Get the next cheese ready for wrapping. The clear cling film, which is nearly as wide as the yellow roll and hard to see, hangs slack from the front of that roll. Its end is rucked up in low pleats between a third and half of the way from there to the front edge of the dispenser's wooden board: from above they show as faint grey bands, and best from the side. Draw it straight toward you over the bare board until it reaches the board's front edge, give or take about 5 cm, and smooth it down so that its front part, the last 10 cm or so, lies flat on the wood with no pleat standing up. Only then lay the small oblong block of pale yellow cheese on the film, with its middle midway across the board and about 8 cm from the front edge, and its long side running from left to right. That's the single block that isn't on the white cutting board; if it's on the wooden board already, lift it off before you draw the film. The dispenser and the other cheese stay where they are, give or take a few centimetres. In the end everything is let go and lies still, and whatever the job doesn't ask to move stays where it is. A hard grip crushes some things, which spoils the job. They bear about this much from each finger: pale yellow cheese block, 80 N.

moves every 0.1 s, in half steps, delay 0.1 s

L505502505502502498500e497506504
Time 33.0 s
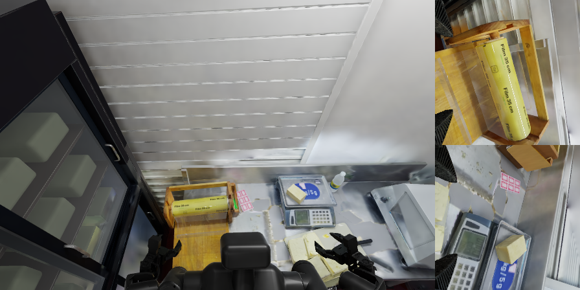C547 R626778350469557576592498539095e594758237 L434780351522556580596501473095e442744220

L521512522503510494500e486520518
L545526541507522489500e472538538
L570536558508532487500e463552557
L594550563506542485500e455560576
L616562560504554487500e447562593
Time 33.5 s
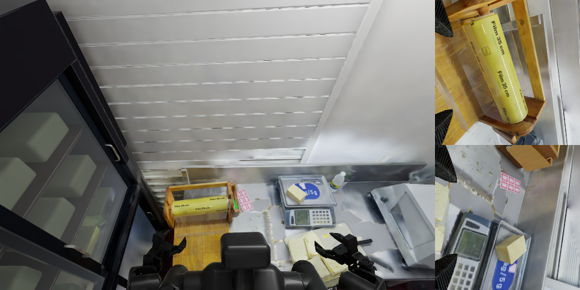C547 R626778350469557576592498539095e594758237 L448788360544550574587495451095e435752231

L627578547501562494500e444556606
L626592527496568500500e445546614
L613604502493570509500e446532615
L584612480490568517500e449518611
L549616460485566524500e454506602
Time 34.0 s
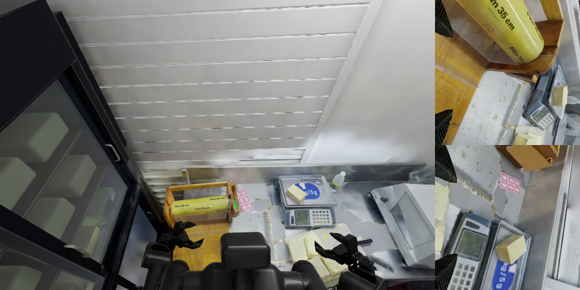C547 R626778350469557576592498539095e594758237 L476812363576556533544493411095e422762255

L512608452485558528500e459498594
L484592456487548526500e467492575
L473570463487536522500e475492556
L477542481492520515500e486494536
L491514495499508506500e494496515
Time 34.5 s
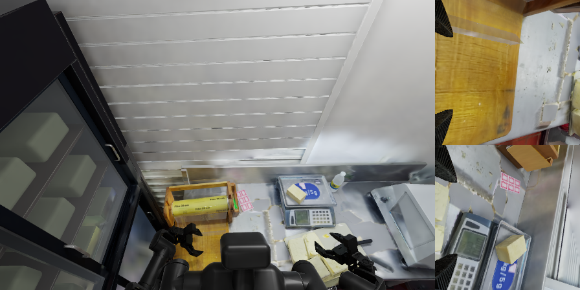C547 R626778350469557576592498539095e594758237 L474833353569572497510487401095e414761272

L498502498
hold
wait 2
L497504508
L494508515
L494510519
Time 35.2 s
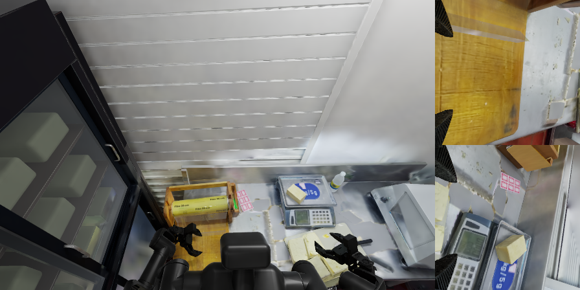C547 R626778350469557576592498539095e594758237 L474834353568573497509487401095e414761274

L498508516
L500506514
L501504508
L501504506
L501506508
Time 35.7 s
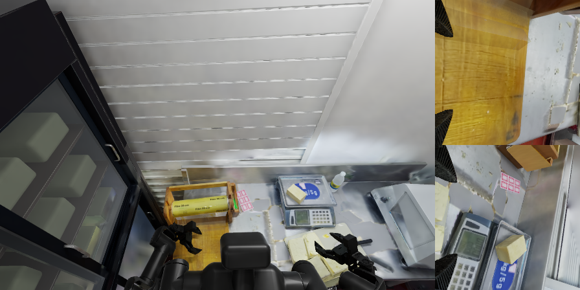C547 R626778350469557576592498539095e594758237 L473836357569573497509487401095e414762278

L499506510
L499504510
L499504508
L500502504
hold
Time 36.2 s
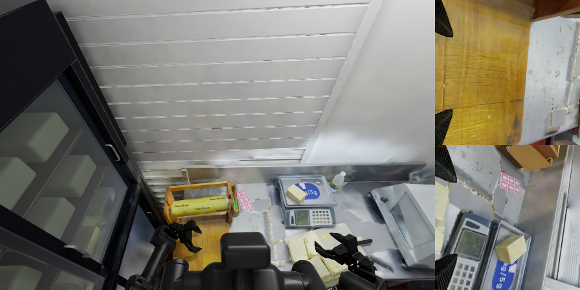C547 R626778350469557576592498539095e594758237 L473837359569573497509487401095e415762280

hold
hold
L502510500
L502520500
L501524496
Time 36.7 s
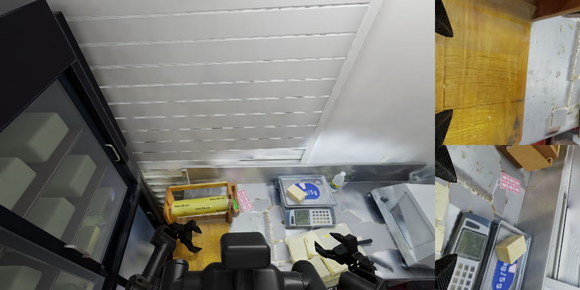C547 R626778350469557576592498539095e594758237 L473838359569573497508487401095e416763280

L499524494
L500520486
L502516480
L503510457
L505504441
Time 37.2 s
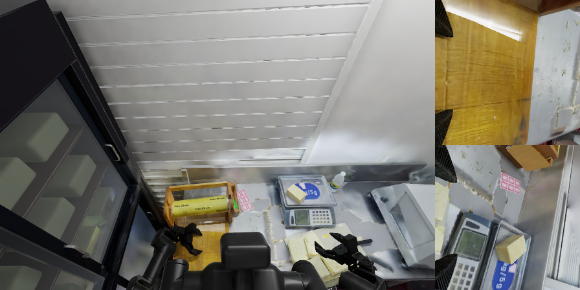C547 R626778350469557576592498539095e594758237 L473842356569573497509488401095e416763278

L503502427
L504502421
L503504441
L503504441
L502502431
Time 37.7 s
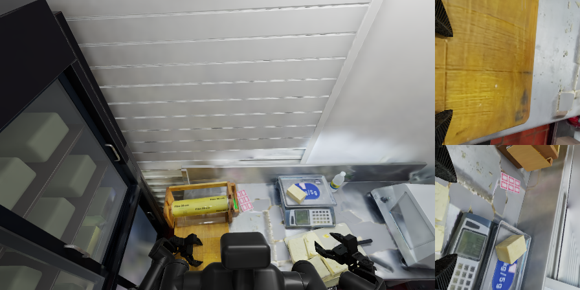C547 R626778350469557576592498539095e594758237 L475842340569573498509488401095e413759264

L502502433
L502504433
L503504427
L502504435
L502504435
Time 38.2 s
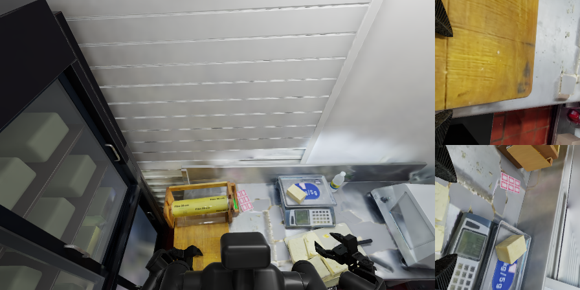C547 R626778350469557576592498539095e594758237 L476842326569572498509489401095e412754254

L500504436
L500504448
L499504458
L499504460
L498504468
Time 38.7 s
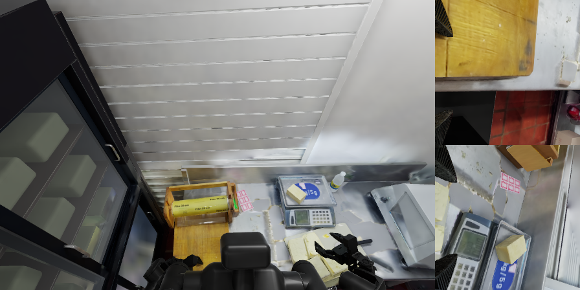C547 R626778350469557576592498539095e594758237 L477842315569572498509489401095e411749247

L498494480
L496484486
L497472492
L498466498
L500478500
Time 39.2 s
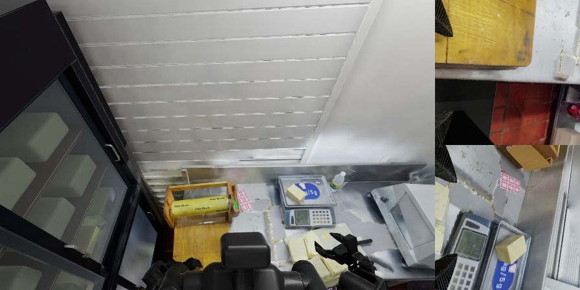C547 R626778350469557576592498539095e594758237 L477837311569573497509487401095e410746244

L500492500
hold
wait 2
L497498523500502502500
L494496547501502506500
L495494571503502510500
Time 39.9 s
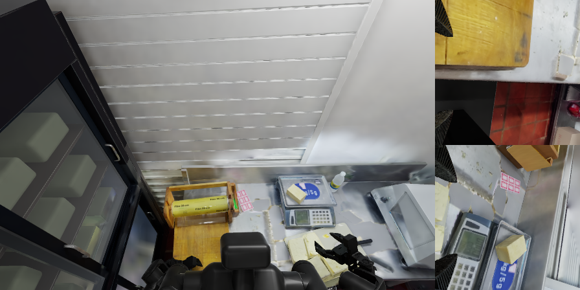C547 R626778350469557576592498539095e594758237 L476837313567574496508487401095e409746245

L495492577503502510500
L496490579503502510500
L494494579503502510500
L496496579503502510500
L494500579503502512500
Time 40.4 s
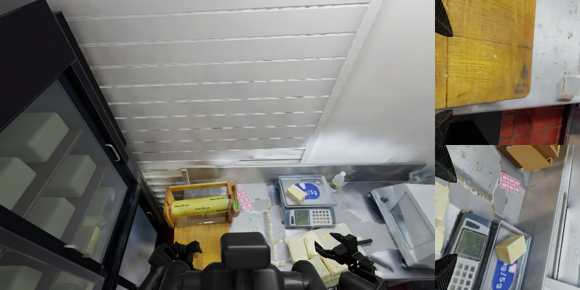C547 R626778350469557576592498539095e594758237 L474835333560580495508488401095e409753259

L498498551503500508500
L498500551503500506500
L495506561501502506500
L494504581503500508500
L496502553
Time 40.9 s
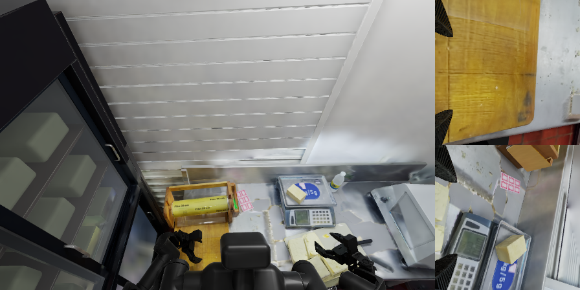C547 R626778350469557576592498539095e594758237 L473836346554584496508489401095e411758270

L498504551502500504500
L493512559501502506500
L495508573503502506500
L498504549
L499504538502500504500
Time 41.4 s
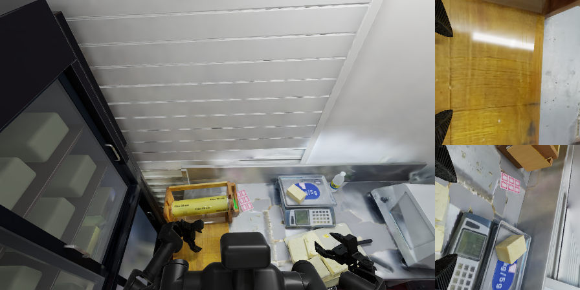C547 R626778350469557576592498539095e594758237 L471838361551586497508491401095e414761283

L496506537
L499504538500500504500
L499502524
L501510510
L500520504
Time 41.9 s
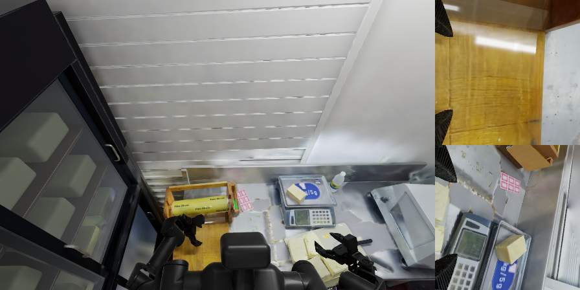C547 R626778350469557576592498539095e594758237 L471839367548587497508492401095e416762289

L500520502
L502514500
L500512500
L502512498
L500510498
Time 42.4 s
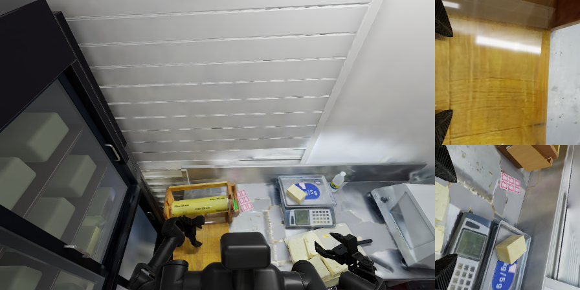C547 R626778350469557576592498539095e594758237 L471843367548587497508492401095e417763290

L501508496
L501510494
L501510492
L501506494
L501504496
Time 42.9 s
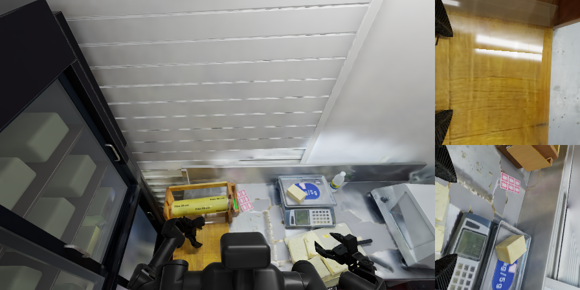C547 R626778350469557576592498539095e594758237 L471844366548587497508492401095e417763289

hold
hold
L501504492
L502504484
L501504476
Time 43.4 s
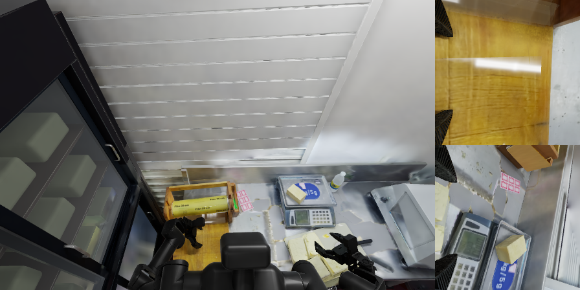C547 R626778350469557576592498539095e594758237 L471844366548587497508492401095e417763288

L499504474
L499504476
L500504480
L500504482
L498504484
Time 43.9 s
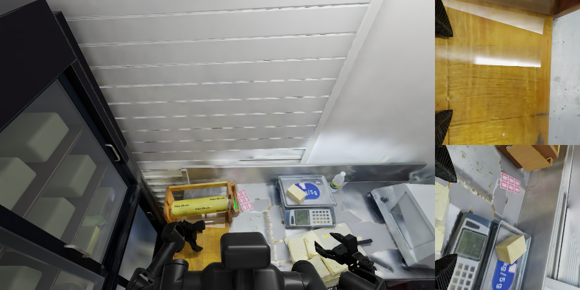C547 R626778350469557576592498539095e594758237 L472844361549587497508493401095e416763284

L498504484
L498504484
L498504484
L499504488
L497504492
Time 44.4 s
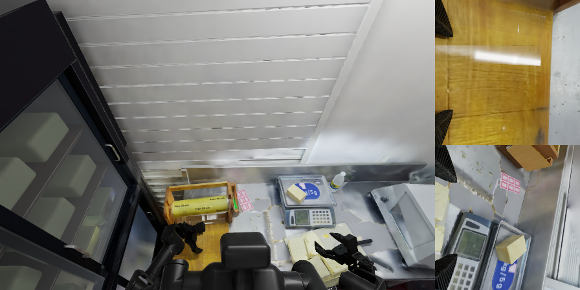C547 R626778350469557576592498539095e594758237 L472844359549587497508493401095e415763282

L497504494
L498504496
L498504496
L498504496
L498504496
L498504496
L498504496
L498504496
L498504496
L498504496
L498504496
L501502472
L502502447
L505502429
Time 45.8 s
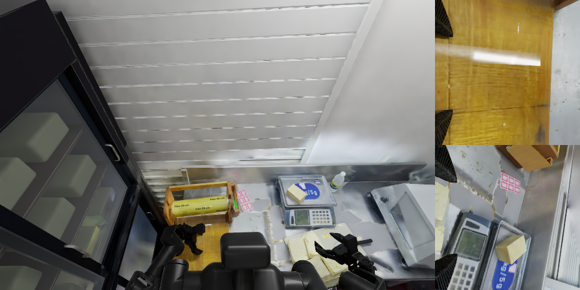C547 R626778350469557576592498539095e594758237 L472844354548588498508493401095e414761278

L507502423
L507502429
L507502427
L506502421
L506502417
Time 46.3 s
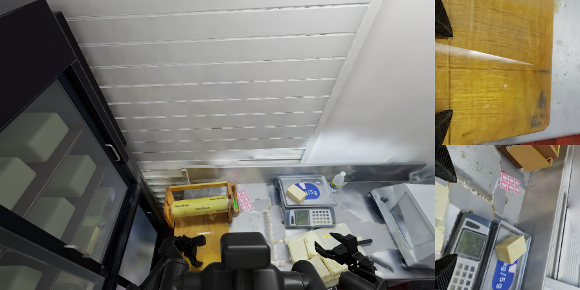C547 R626778350469557576592498539095e594758237 L473844338548588498508493401095e411757266

L504502447
L503502445
L506504431
L506502421
L500500500
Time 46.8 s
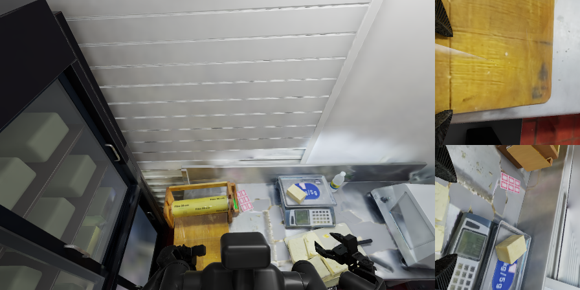C547 R626778350469557576592498539095e594758237 L473844327548588499509494401095e409753259

L500500500500500500500
L492502519504496501500
L496500531
L498498518
L498500514
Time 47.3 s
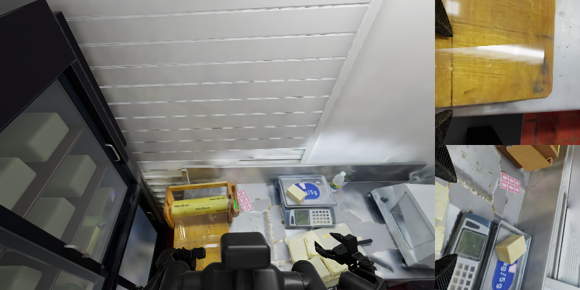C547 R626778350469557576592498539095e594758237 L473844327548588498509493401095e408752257

L499498508
L501498506
L501500506
L501480512
L504462518500500500500
L502438550
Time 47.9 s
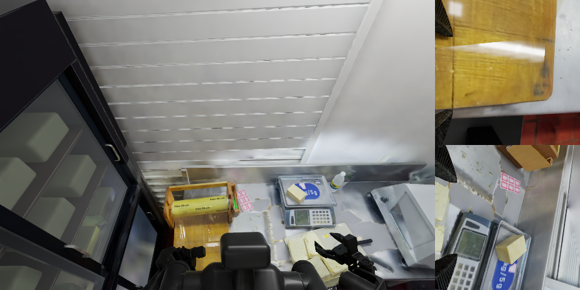C547 R626778350469557576592498539095e594758237 L473842327547588497509492401095e408753259

L498426581
L496442595
L497462591
L499476575
L499490575
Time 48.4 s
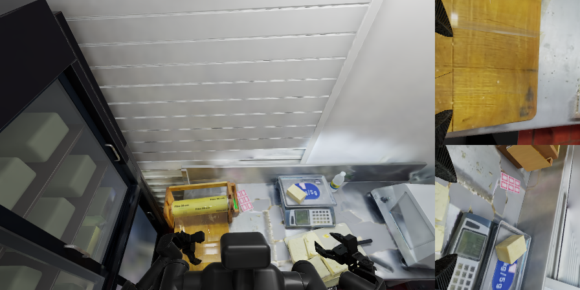C547 R626778350469557576592498539095e594758237 L472831343547588497509492401095e408756269

L499504575
L501518554
L502526532
L504526500
L506518481
